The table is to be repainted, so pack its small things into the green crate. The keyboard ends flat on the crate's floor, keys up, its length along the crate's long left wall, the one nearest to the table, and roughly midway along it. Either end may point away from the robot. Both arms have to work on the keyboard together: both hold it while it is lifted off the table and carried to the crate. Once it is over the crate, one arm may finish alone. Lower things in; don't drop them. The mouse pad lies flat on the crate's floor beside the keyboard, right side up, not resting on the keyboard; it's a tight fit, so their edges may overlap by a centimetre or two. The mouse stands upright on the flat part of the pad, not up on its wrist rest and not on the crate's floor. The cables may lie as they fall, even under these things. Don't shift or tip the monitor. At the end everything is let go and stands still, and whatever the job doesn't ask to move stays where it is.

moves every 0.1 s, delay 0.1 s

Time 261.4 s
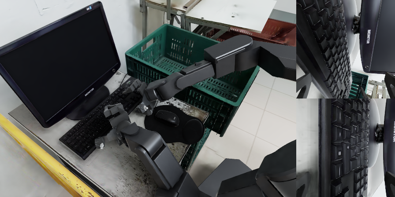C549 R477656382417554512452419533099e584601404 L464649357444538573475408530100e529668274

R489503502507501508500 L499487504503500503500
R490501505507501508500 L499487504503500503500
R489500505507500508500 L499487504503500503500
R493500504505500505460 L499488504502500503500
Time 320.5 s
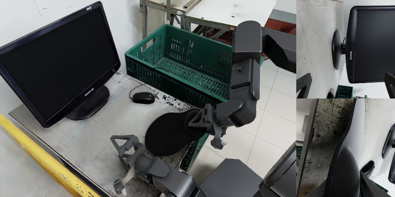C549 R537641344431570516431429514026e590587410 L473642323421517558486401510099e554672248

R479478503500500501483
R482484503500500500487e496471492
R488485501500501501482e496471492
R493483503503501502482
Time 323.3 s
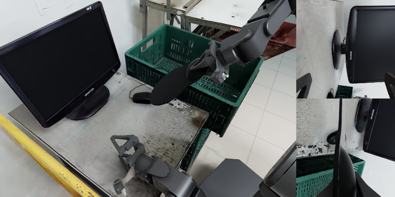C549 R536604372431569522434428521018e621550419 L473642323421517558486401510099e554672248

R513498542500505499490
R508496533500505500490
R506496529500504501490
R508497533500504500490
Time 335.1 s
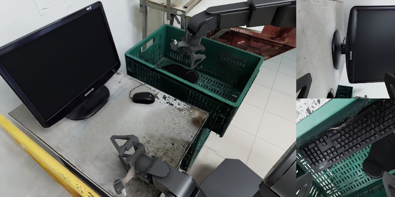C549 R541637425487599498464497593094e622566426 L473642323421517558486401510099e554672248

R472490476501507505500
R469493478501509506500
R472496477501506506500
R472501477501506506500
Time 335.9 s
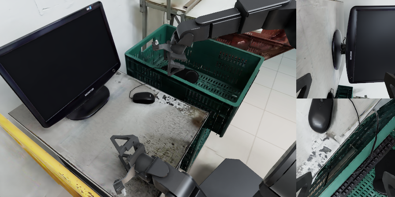C549 R519635413469595506491490599094e608567420 L473642323421517558486401510099e554672248

R474514478501506505500
R478519479500505503500
R479523482500506503500e479525490
R481526484500505502500e480527490
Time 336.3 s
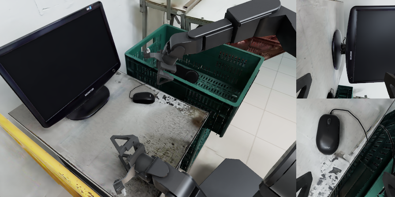C549 R508641405462592512503488599094e599573415 L473642323421517558486401510099e554672248

R489519487498503501500
R492514492
R492512495500503501500
R491513494
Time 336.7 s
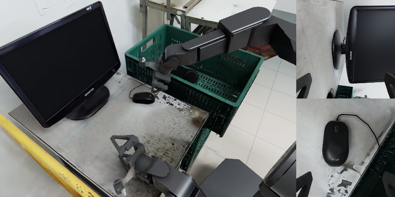C549 R504647401461591512507490599094e594579413 L473642323421517558486401510099e554672248

R494516490499501500500
R495513494
R497510498
R496509497
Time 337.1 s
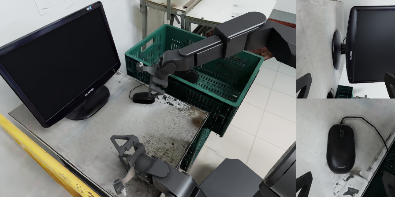C549 R502651398461591511508491599094e591582411 L473642323421517558486401510099e554672248

R496509497501501500500
R496510496
R497510496500501499500
R498507498
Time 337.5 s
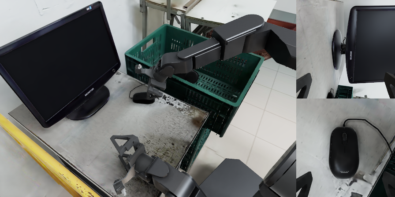C549 R500653396460591511509492599094e590584410 L473642323421517558486401510099e554672248

R499504500
R500503501
R500503500
R501503500
R501503500
R500503499
R500502499
R501502500
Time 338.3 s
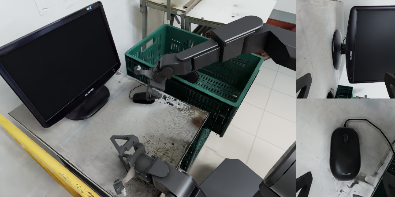C549 R500654396461591512509491599094e589585409 L473642323421517558486401510099e554672248

hold
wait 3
R497512501500502500500
R493525501500505500500
R492529501500504500500
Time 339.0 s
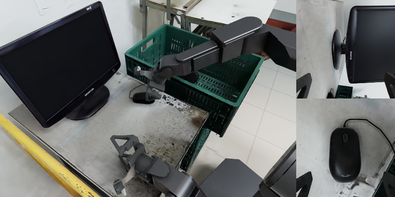C549 R499658397461591513513491599094e588587408 L473642323421517558486401510099e554672248

R492523499
R491513504
R490511506
R494508503
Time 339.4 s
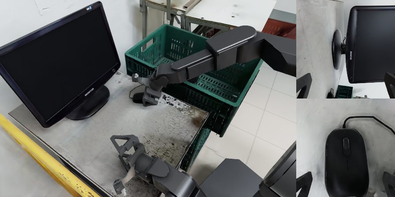C549 R496666397461591514514491599094e585592405 L473642323421517558486401510099e554672248

R498504501500500500495
R498499501500500500495e501504501
R498498502501500500492
R499499500499501500492
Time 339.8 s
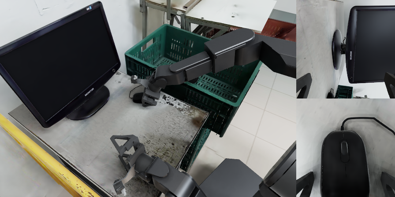C549 R496668398462591515514490599087e584594405 L473642323421517558486401510099e554672248

R499499499499500500492
R499499500500500501492
R499499500500500501492
R500499499500500500492
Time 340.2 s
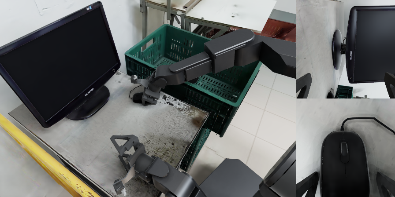C549 R496668398461591514514490599074e584594405 L473642323421517558486401510099e554672248

R500499500500500500492
R499499499500500500492
R500499500500500500492
R500500499500500500492
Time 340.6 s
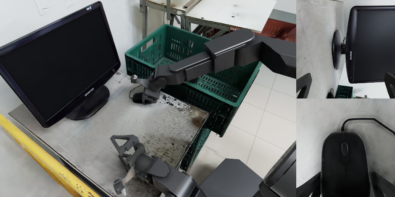C549 R496667398461591514514491599062e585594405 L473642323421517558486401510099e554672248

R500500500500500500492
R500500500500500500492
R500500500500500500492
R500500500500500500495
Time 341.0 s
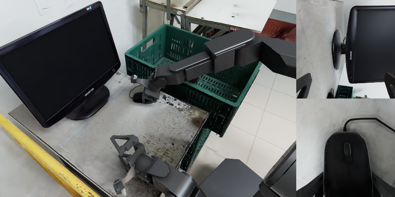C549 R496667398461591514514491599057e585594405 L473642323421517558486401510099e554672248

R500500500500500500495
R500500500500500500506
hold
hold
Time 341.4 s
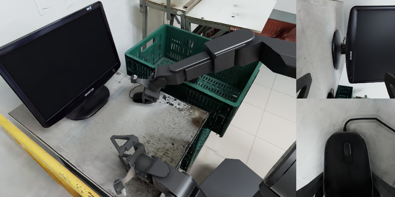C549 R496667398461591514514491599057e585594405 L473642323421517558486401510099e554672248

hold
R502487499
R503474498
R501477497
R497481504
R499490507
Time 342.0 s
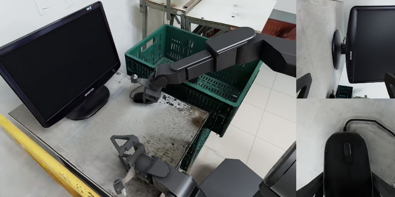C549 R496663395462592513513491599057e585592405 L473642323421517558486401510099e554672248

R500494506
R500494506
R500494506
R500494505
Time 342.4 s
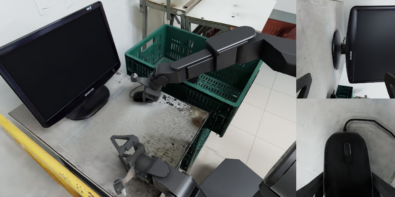C549 R496663396462592513513491599057e585592406 L473642323421517558486401510099e554672248

R499495503
R499497501
R500499500
hold
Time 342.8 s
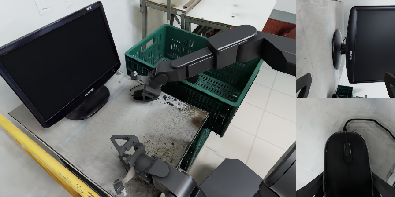C549 R496662396462591514513491599057e586590406 L473642323421517558486401510099e554672248

R504480500
R509460502
R511443507
R513441509
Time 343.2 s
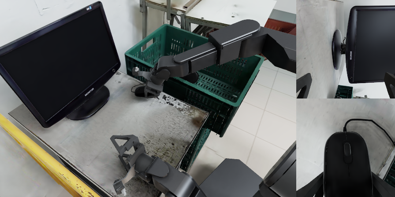C549 R499649398462592514514491599057e590584409 L473642323421517558486401510099e554672248

R519455517500501501500
R521465524500503501500e528486520
R521478531500504500500e527495519
R518487532499504501500
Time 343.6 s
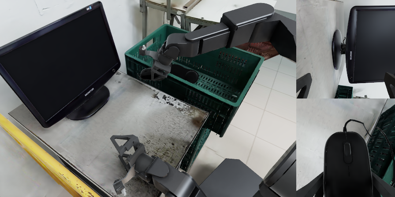C549 R507634407463591516518491598057e599575416 L473642323421517558486401510099e554672248

R518491531500504500500
R511492521
R511493521500502501500
R514495525500503501500
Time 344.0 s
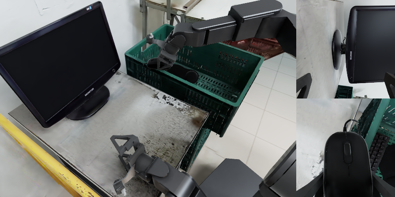C549 R512632417463591517522491597057e606574420 L473642323421517558486401510099e554672248

R520495534500505500500
R514496525500504500500
R513498522500503501500
R516502525500503500500
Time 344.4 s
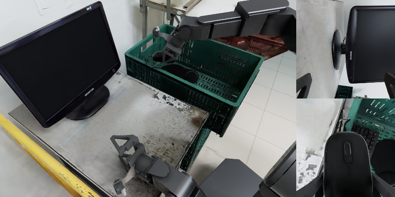C549 R519631426464591519526491596057e614573424 L473642323421517558486401510099e554672248

R521504533500505500500
R516504525500504500500e516508508
R515508522500503500500e514511507
R516512524499503500500
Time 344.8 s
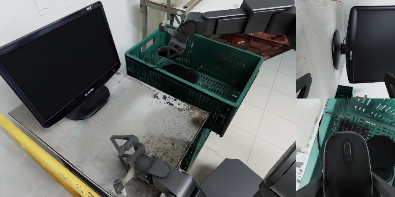C549 R525629435463591521529490595057e620574427 L473642323421517558486401510099e554672248

R524521531499504499500
R519517526499505499500
R519517524499504498500
R519519524500503499500
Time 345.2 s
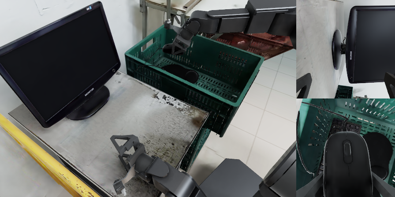C549 R531632444464591521532491594057e626576429 L473642323421517558486401510099e554672248

R525523531500505499500
R523522526499505498500
R520521524499504498500
R519521524
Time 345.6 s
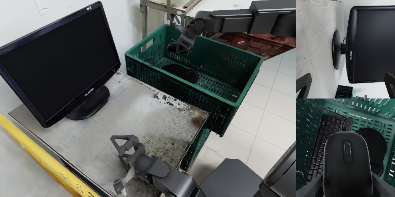C549 R537636452464591522535492593057e632579431 L473642323421517558486401510099e554672248

R526525531500504498500
R524523527500506498500e513516504
R520525522500505498500e510518503
R517529518498503499500
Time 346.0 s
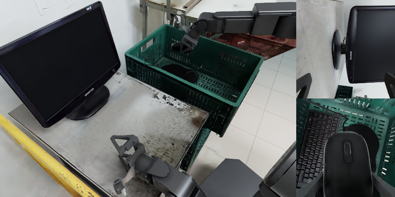C549 R544642461465591524539491592057e636582432 L473642323421517558486401510099e554672248

R521531523499503499500
R523535524499504499500
R522539521500504498500
R520542517499503497500
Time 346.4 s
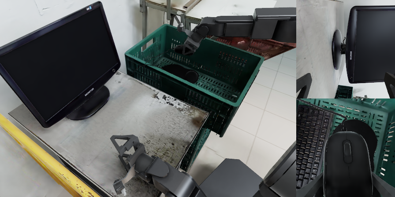C549 R550652468464590524541491591057e638587432 L473642323421517558486401510099e554672248

R517544512499502498500
R516546511500503498500
R516547508499502497500
R513537505499501497500
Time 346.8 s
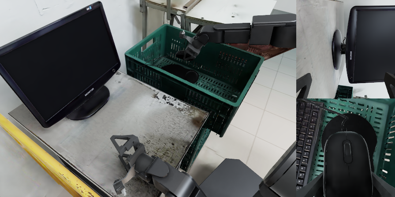C549 R554665472464590524542492591057e638593432 L473642323421517558486401510099e554672248

R510531505500501497500
R507527503
R507528502
R507529499
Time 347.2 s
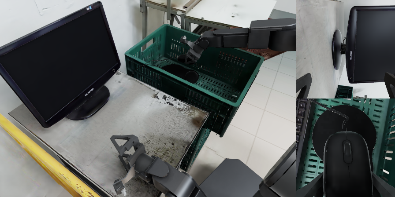C549 R556672474465590525542491590057e638597432 L473642323421517558486401510099e554672248

R506524499
R504520499
R503518498e498513498
R503519498e498514498
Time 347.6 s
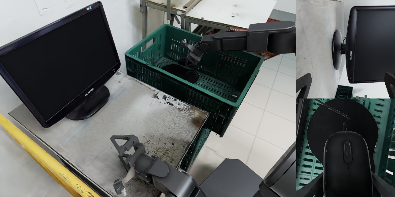C549 R558676475466590526542489590057e637600431 L473642323421517558486401510099e554672248

R503520496
R502517498
R501512499
R501510498
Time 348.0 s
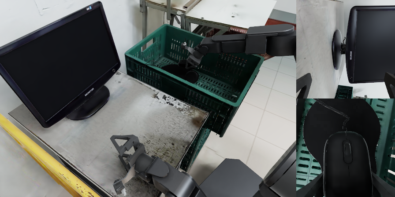C549 R558680475467591525542491590057e637602431 L473642323421517558486401510099e554672248

R501510497
R501510497
R501510497
R501510496
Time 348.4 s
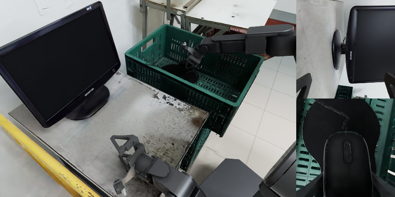C549 R558680475467591525542490590057e636602431 L473642323421517558486401510099e554672248

R501507497
R500503499
hold
hold
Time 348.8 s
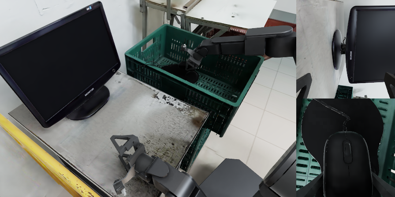C549 R559682475468591525542491590057e636603431 L473642323421517558486401510099e554672248

hold
hold
hold
hold
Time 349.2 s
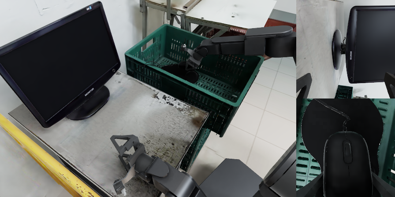C549 R558682475468591525542491590057e635602431 L473642323421517558486401510099e554672248

Re493487501
Re484475500
R503498502502499497500e477468499
R499491504e482473499
